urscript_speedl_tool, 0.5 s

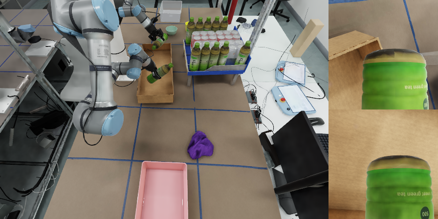R -64 855 921, 41 88 25, -24 -16 96, 63. L -50 853 1333, 60 78 -16, 71 -61 -34, 64. Camera 1015, -2 81 58, 100 3 0

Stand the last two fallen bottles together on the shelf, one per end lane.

speedl(in_tool([-0.152, 0.057, -0.012, -0.08, -0.72, -0.23]), a=5) # right
rq_move(184) # right
speedl(in_tool([-0.006, 0.136, -0.026, -0.51, -0.36, -1.33]), a=5) # left
rq_move(185) # left
